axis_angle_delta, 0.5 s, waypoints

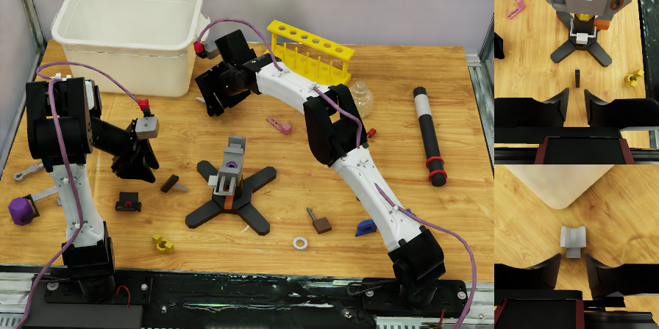R 513 100 22, 47 50 -72, 72 -69 0, 50. L 261 227 73, 0 -83 -56, -100 0 1, 32. Camera -668 0 1199, 64 2 -77, 3 -100 0

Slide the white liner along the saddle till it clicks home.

right position: 0.0 -0.1 -0.1; rotation: -0.45 0.12 0.88 0.3; gripper: 0.8
left position: 0.0 0.0 0.0; gripper: 3.3
